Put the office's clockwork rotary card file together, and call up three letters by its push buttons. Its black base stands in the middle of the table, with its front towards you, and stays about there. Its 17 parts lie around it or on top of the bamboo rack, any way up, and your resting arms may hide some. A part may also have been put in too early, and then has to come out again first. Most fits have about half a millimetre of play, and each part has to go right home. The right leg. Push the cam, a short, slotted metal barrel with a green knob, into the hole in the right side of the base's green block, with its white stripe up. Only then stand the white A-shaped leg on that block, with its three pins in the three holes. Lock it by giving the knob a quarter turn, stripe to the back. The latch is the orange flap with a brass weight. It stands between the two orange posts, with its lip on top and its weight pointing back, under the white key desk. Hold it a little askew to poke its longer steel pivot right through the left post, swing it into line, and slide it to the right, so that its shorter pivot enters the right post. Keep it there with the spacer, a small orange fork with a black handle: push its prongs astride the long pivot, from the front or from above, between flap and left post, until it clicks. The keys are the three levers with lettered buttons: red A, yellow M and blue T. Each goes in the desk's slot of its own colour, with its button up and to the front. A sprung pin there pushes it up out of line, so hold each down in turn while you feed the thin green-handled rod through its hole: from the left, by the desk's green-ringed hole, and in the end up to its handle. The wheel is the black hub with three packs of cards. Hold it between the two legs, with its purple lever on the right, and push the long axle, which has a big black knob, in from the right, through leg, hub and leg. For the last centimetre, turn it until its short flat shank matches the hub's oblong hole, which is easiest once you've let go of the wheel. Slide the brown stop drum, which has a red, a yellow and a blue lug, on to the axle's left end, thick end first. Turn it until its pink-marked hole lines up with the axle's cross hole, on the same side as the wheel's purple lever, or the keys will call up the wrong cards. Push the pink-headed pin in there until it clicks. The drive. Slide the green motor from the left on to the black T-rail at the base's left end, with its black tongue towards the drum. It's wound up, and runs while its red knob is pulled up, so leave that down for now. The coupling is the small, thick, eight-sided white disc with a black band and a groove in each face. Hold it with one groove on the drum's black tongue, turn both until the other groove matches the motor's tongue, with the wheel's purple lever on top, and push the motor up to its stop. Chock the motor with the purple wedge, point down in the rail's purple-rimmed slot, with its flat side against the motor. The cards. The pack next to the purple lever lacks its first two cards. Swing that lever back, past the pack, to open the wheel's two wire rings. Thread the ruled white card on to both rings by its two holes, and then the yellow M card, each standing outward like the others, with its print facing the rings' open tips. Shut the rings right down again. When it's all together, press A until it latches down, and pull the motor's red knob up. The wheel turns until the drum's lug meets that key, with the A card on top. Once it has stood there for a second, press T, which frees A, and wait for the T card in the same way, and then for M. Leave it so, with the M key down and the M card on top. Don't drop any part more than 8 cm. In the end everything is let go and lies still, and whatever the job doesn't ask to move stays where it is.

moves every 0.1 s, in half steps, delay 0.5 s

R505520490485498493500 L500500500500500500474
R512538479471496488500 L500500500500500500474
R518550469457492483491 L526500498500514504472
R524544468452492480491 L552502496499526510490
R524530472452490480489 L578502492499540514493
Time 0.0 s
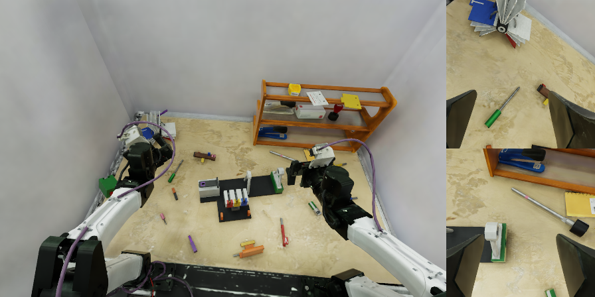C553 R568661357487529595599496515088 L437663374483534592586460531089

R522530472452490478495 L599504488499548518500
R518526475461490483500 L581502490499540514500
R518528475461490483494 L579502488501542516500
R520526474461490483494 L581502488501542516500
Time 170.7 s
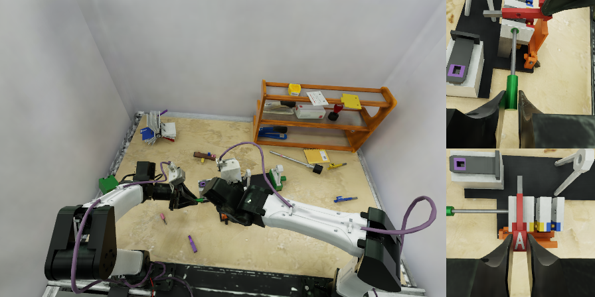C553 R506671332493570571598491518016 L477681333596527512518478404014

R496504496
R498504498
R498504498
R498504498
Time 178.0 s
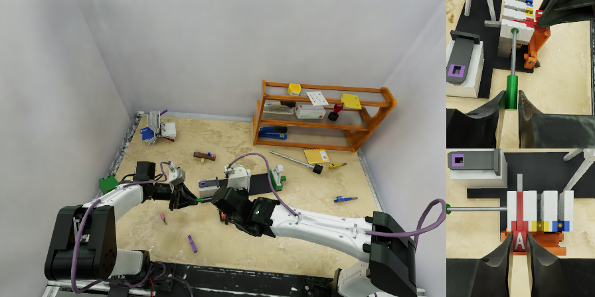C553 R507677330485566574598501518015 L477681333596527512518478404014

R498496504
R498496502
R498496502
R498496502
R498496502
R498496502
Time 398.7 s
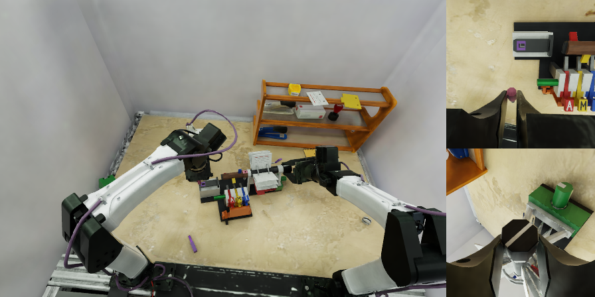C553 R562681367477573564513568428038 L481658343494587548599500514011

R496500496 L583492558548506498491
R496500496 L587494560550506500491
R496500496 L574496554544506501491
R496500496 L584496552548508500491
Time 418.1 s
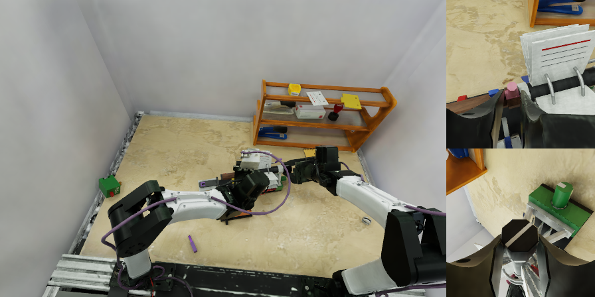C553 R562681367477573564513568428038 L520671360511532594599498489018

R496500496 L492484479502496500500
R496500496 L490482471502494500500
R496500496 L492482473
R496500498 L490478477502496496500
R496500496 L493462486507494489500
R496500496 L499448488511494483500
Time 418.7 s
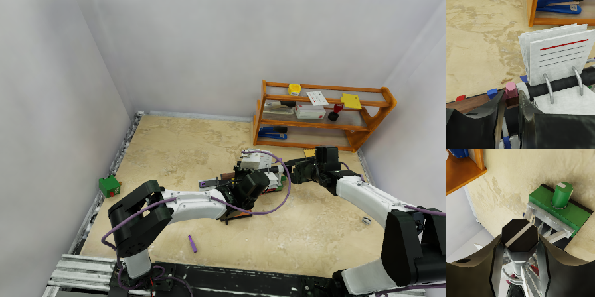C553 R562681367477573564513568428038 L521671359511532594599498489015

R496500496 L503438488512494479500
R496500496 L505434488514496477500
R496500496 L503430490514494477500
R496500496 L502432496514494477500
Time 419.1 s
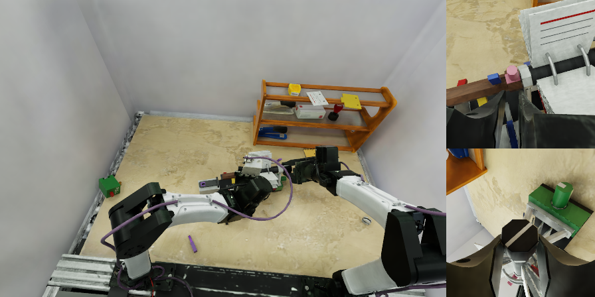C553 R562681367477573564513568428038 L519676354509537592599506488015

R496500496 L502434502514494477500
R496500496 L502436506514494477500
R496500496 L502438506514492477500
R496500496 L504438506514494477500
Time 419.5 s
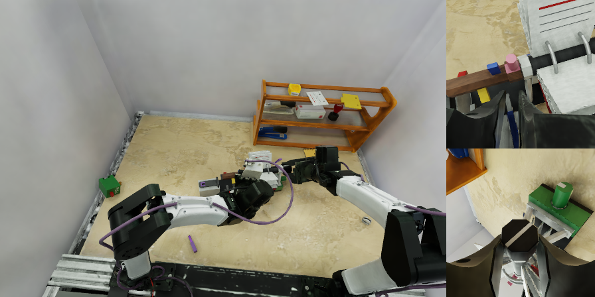C553 R562681367477573564513568428038 L519676351510538592599506487015

R496500496 L505436508514494477500
R496500496 L504442506512494477500
R496500496 L508454505511496481500
R496500496 L508476505507498487500
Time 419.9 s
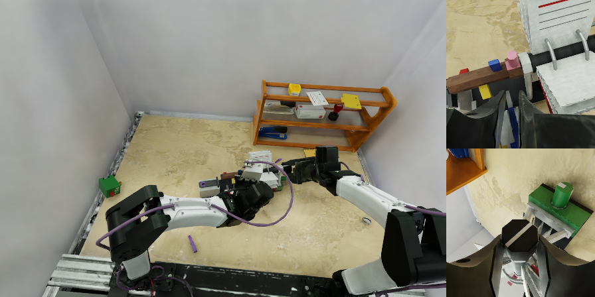C553 R562681367477573564513568428038 L519675351510538592599506487015

R496500496 L508496503
R496500496 L504504502
R496500496 L502508500
R496500498 L500510500
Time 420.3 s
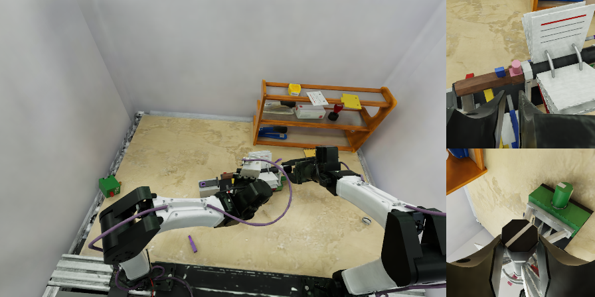C553 R562681367477573564513568428038 L519669351510533594599501489015

R496500496 L500512500
R496500496 L500510500
R496500496 L500510500
R496500496 L500510500
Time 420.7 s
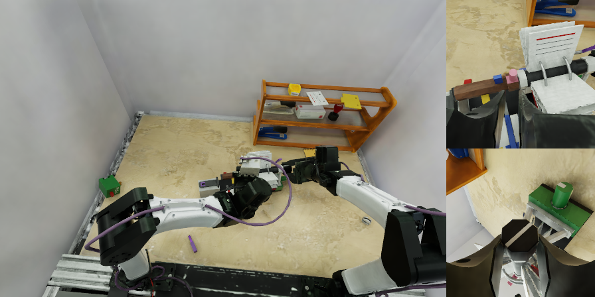C553 R562681367477573564513568428038 L520666352511530595599495490015

R496500496 L500510500
R496500496 L500510500
R496500496 L500508500
R496500496 L500508500
R496500496 L500506500
R496500496 L500504500
R496500496
R496500496
R496500496
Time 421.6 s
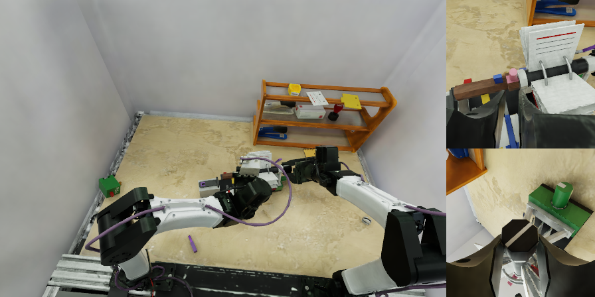C553 R562681367477573564513568428038 L520666352511530595599496490015

R496500498 L470506496494494504511
R498500498 L439510495493486509511
R500500500 L411514491489480513508
L421498492492482507500
R498500500500500500522 L413480497496478500512
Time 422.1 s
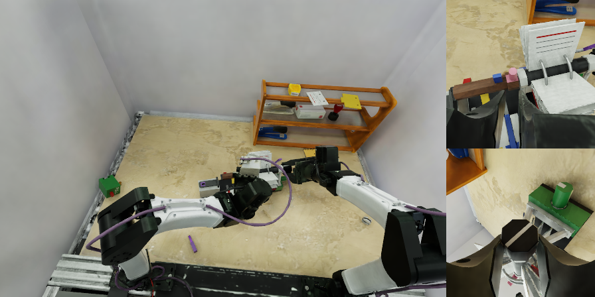C553 R562681367477573564513568428038 L520667352511530595599496490015

R498500500500500500522 L408472497500476500512
R502500502500502498520 L393478496498472502509
R531504518503514490500 L385480497498470504513
R563506535507526483500 L383480497498468504512
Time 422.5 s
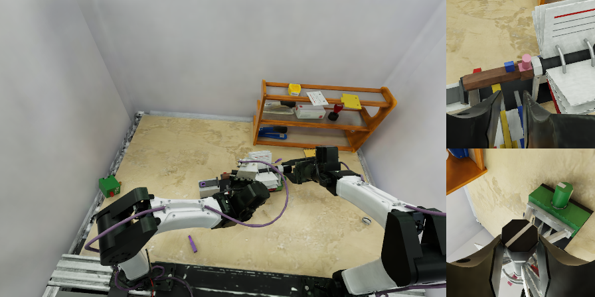C553 R562681367477573564513568428038 L514672350506536593600504492025

R569506539508530479500 L385484495498470504509
R565506537508528479500 L385486495498470506513
R550506530509524481500 L385486495498470506512
R540506525507520483500 L389486494498472506509
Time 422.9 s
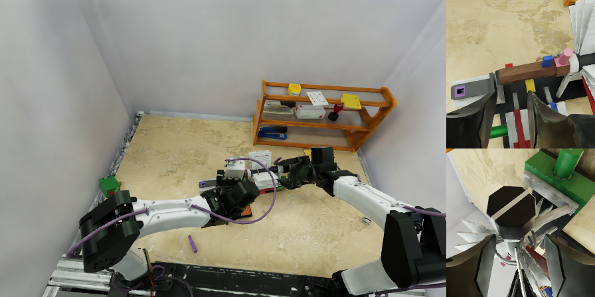C553 R552680362463573558517567427059 L502672349498540592600507499038

R538498503503516484500 L387488495498472506513
R539490481499512484500 L387492493498472506512
R537484463495508484500 L393494494498474506509
R544480450496502478500 L395496494499476508506
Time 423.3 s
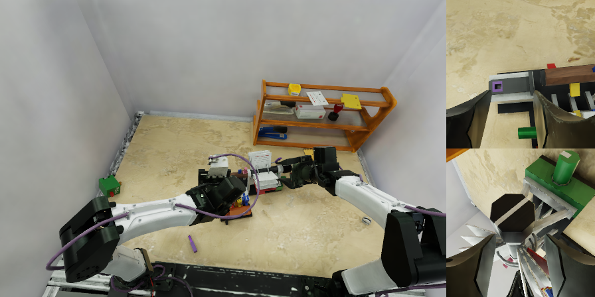C553 R556680364466572560515567427059 L485672349485544589599511512060

R554484444496498474500 L397500494499476508505
R560498441494498470500 L401500494497478508500
R571518438491496465500 L403502493497480508500
R577534434487494459500 L405504495497482508500
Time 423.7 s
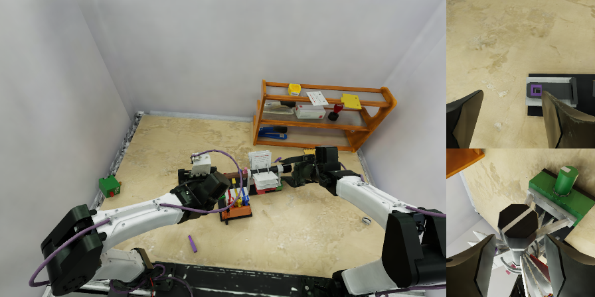C553 R559679365470572562514568428059 L472673348474546585596515522072

R581546432487494457500 L407506495497482508500
R585550431485494455495 L412506501498484506500
R585548431486492453495 L414504505500484506500
R583544433486492453500 L416506506502484506500
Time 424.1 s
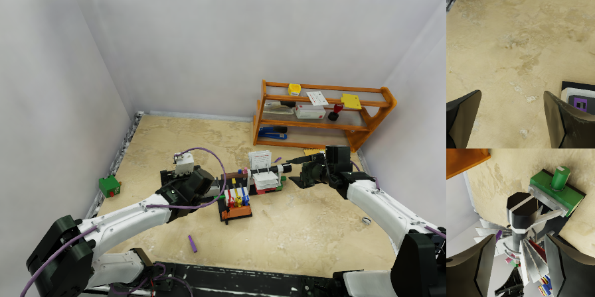C553 R565672360475572565519569430059 L456675348461546580592519534077

R583542435486492453500 L416504508502484506500
R583542433486492453500 L419504510504486506500
R585542433486490453500 L417502512506486506500
R564536445487494463500 L447494514508492503500
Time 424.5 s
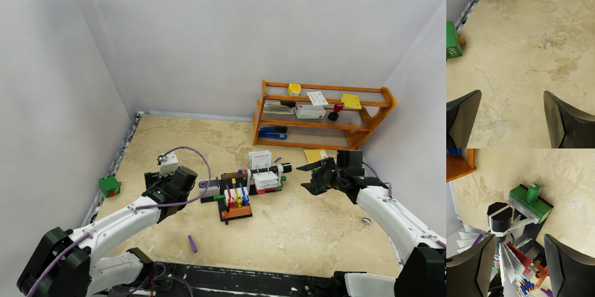C553 R576675353486577562533563430055 L439679346449548571586527543077

R562534445487492463500 L447492516508492503500
R564534445487492463500 L441494519508490505500
R575538438487492459500 L421506514507486508500
R562532449487496467500 L436506509504488506500
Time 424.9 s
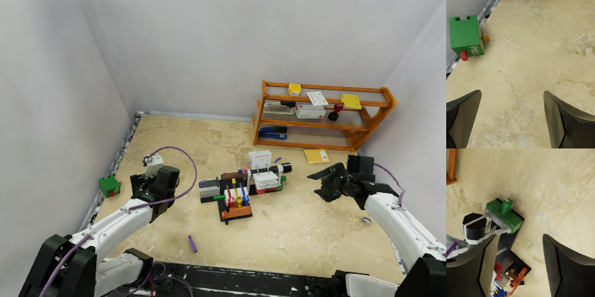C553 R587678347497579561546555431055 L424684345440549563580533551077

R562530449487494465500 L443506510502490506500
R564528451489492463500 L439502511504490506500
R578532444489494459500 L424510506503484508500
R588532441490494453500 L436512499500484506500
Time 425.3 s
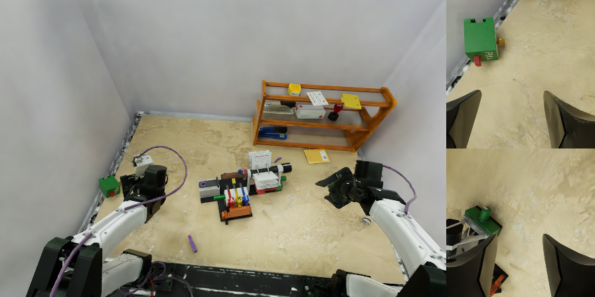C553 R594680343504580560555549432055 L416685345435548559576535555077

R592530443490490449500 L460504503502490504500
R582526448490490453500 L481494510506496504500
R584524449490490453500 L489488511508498501500
R583522454492490452500 L493488511508498501500
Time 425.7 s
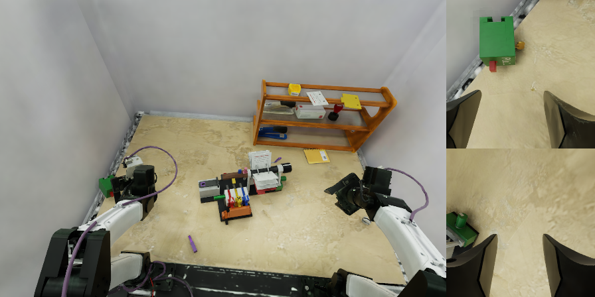C553 R602683338513580558562539432055 L405689344429548552570539560077

R581522454492490454500 L495490508508498501500
R558516465493494464500 L495488508508498501500
R546514468492496471500 L495488508508498501500
R538514469492498477500 L494490506506498502500
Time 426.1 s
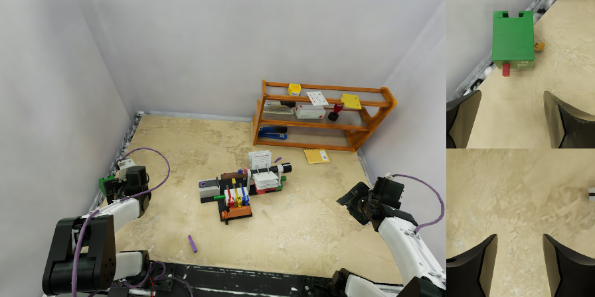C553 R615687330526578557571524434055 L399692342426548546566543562077

R537520463490502481500 L496492504
R533520461491504483500 L498494504
R526518468493502485500 L498496502
R520516472493502486500
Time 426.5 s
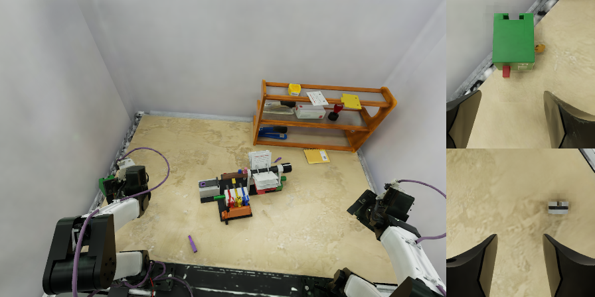C553 R624689326535574558576514437055 L399691343425548546566542562077

R520516474493502488500
R518516475493504488500
R518516473493504490500
R512518475493504492500
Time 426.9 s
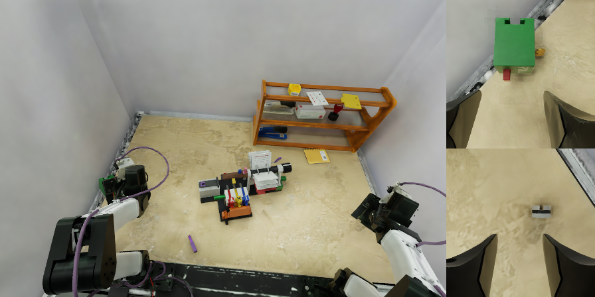C553 R628691323540572556577507437055 L398691343425547547565541564077

R510514479493504492500
R505512484496502494500
R503512484496502494500
R501512484494502496500
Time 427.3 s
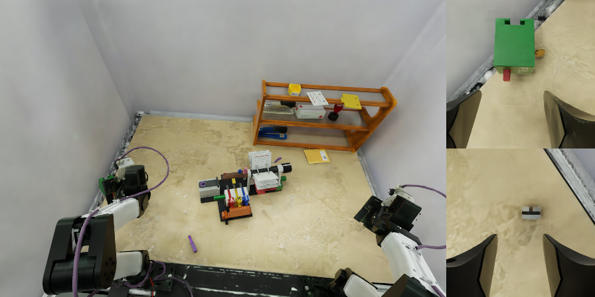C553 R631692321543571556577503437055 L398690344425547547565541564077

R503512484494504496500
R503508486496504496500
R503506488
R503502492
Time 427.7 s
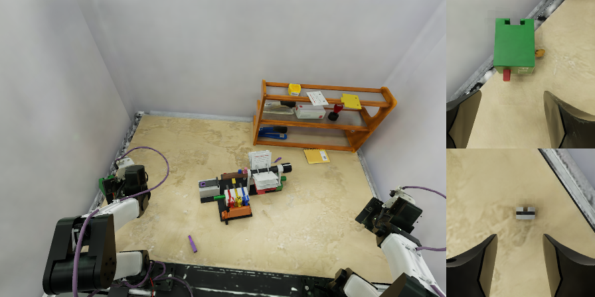C553 R632692320544571555577502436055 L398690344425547547565541564077

R504500498
hold
hold
hold
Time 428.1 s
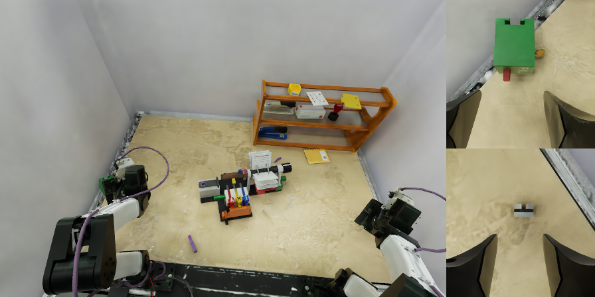C553 R632694318545571554577500436055 L398690343425546547565541564077

hold
hold
L489506513502502500500
L478512524
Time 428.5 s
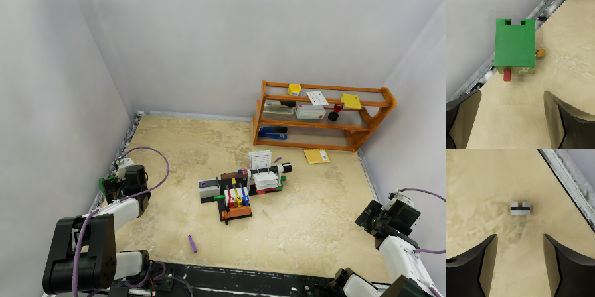C553 R632693318546571553576499435055 L398690343425546547565541564077

L468520531
L473518536504506498500
L481510536508508497500
L487506535508508499500
L490504533508508499500
L492506529508508497500
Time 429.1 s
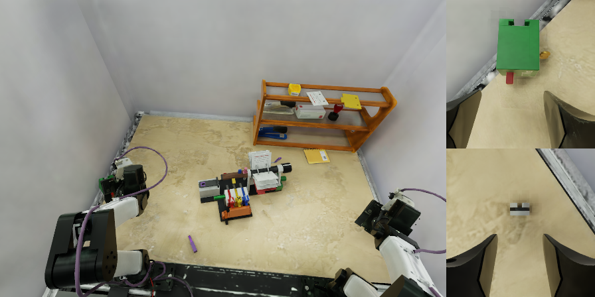C553 R632693318546571553576499435055 L395693344423547544563543565077

L494504525506506498500
L494502523506506498500
L494504523506506498500
L491508519504506498500
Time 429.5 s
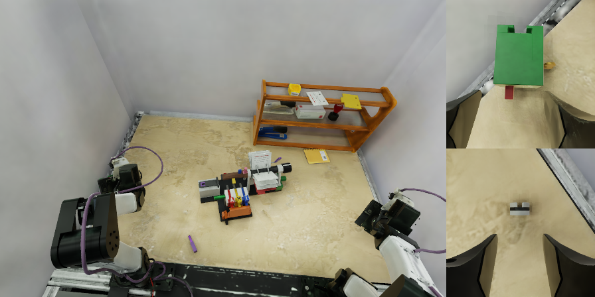C553 R632694318546571553576499435055 L391695346423547543563544565077

L497508516504506498500
L501504516506506498500
L505498516506506498500
L507496515506506498500
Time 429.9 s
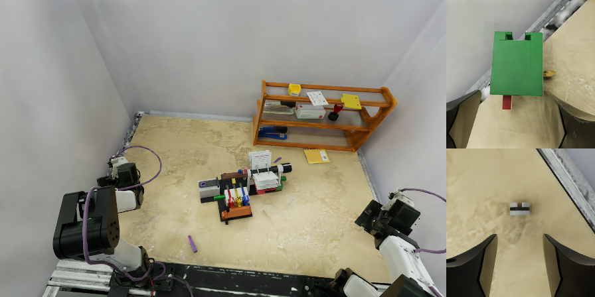C553 R632694318546571553576499435055 L389696348423547543563543565077

L507498514506506496500
L507498514506506496500
L507500512504506498500
L505498508
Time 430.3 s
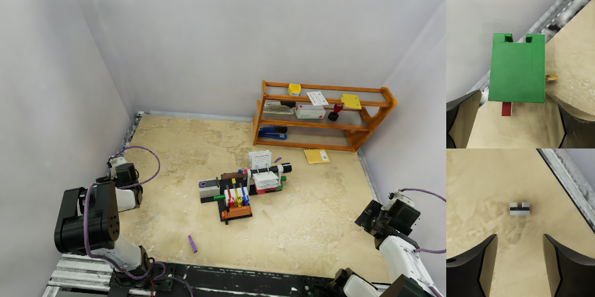C553 R632694318546571553576499435055 L387697348423547543562544565077

L502498506
hold
hold
hold
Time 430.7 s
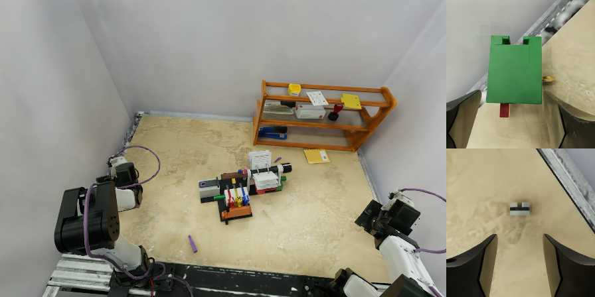C553 R632694318546571553576499435055 L388697349424547544564543564077

hold
hold
L500502496500500500463
L500502496500500500463
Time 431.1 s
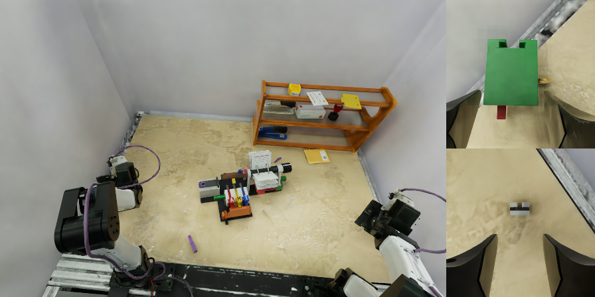C553 R632694318546571553576499435055 L388697350425547546565541564077

L500502496500500500472
L500502496498500500487
L500502496500500500487
L502502496500500500487
L507492489496500498490
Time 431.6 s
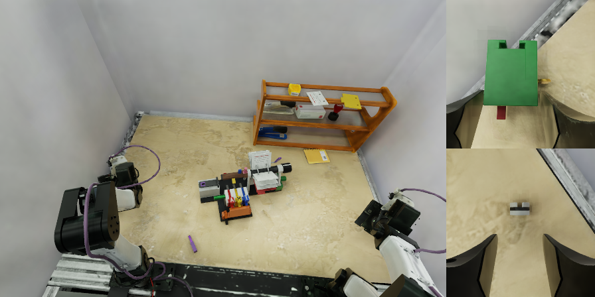C553 R632694318546571553576499435055 L388697350425547546565541564054

L515480481492498497490
L518466479492500497490
L520452478494498498490
L521440492502498500490
L520432502508498501490
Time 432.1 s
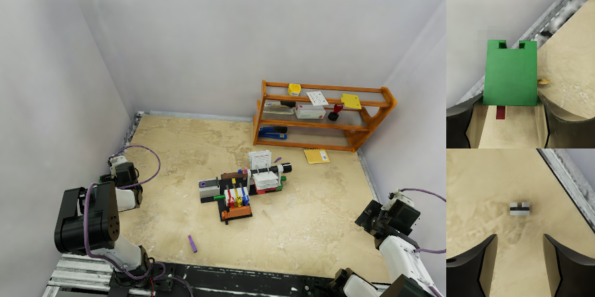C553 R632694318546571553576499435055 L388697350425547546565541564054

L510444505508496501490
L502458504508494503490
L496472502506492502490
L496478502504492502490
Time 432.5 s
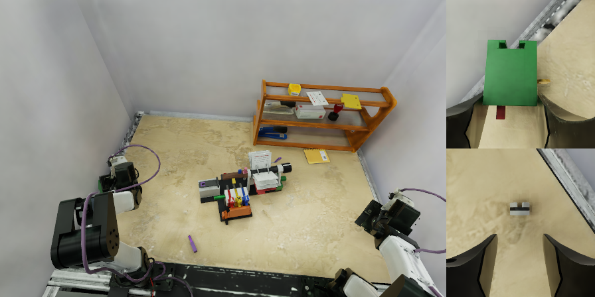C553 R632694318546571553576499435055 L390694347426549546566543561054

L496478504506492502490
L496476506506492504490
L496476506508494503490
L496482504506496504490
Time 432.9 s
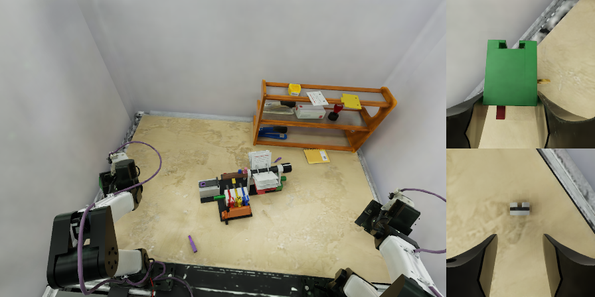C553 R632694318546571553576499435055 L393689347427549548568542561054

L498488500
L498494500
hold
hold
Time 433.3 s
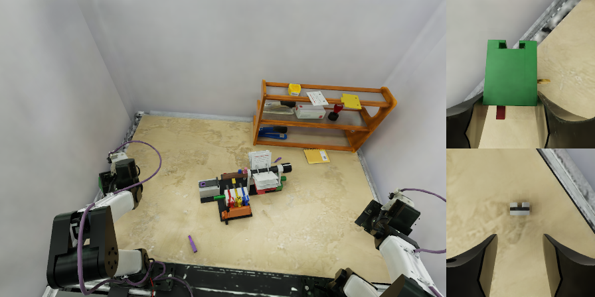C553 R632694318546571553576499435055 L393687348426548546566542562054

hold
L518506497501496482490
L535514489499492466490
L549510490502488454490
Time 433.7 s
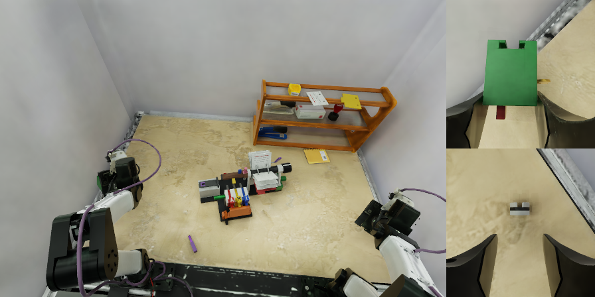C553 R632694318546571553576499435055 L392686347425547546565542564054

L562512491506488445490
L567518491505488439490
L573522488505488435490
L575520488505488435490
L577516490505488435490
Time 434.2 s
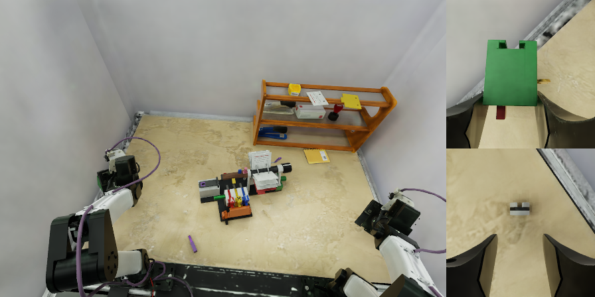C553 R632694318546571553576499435055 L394685348426551544565536567054

L576512492505486435490
L576510492505486433490
L576510492505484433490
L573510490503482434490
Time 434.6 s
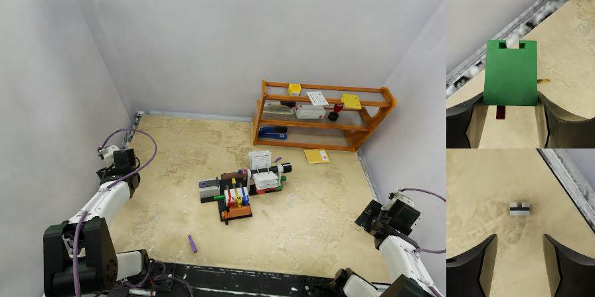C553 R632694318546571553576499435055 L402683349439566544566513574054

L573510490501478434490
L571510491499476436490
L569512491497474436490
L569516491493474436490
